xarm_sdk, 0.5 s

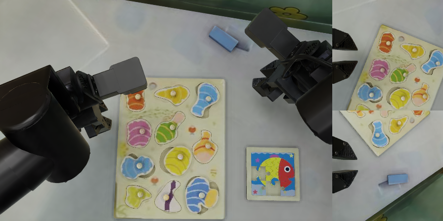R 429 -138 108, 18 23 -96, 84 -55 3, 19. L 315 161 100, 7 -15 -99, -89 -45 0, 19. Camera 157 15 1035, 20 3 -98, 13 -99 0
right.set_servo_cartesian([429.3, -138.3, 108.3, 178.2, -16.9, 57.4])
right.set_gripper_position(156)
left.set_servo_cartesian([315.5, 160.8, 99.6, 179.9, -9.4, -63.2])
left.set_gripper_position(160)

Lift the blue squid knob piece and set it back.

right.set_servo_cartesian([415.9, -116.2, 91.6, 178.3, -8.3, 68.1])
right.set_gripper_position(153)
left.set_servo_cartesian([278.3, 125.5, 82.9, 180.2, 0.7, -73.5])
left.set_gripper_position(154)
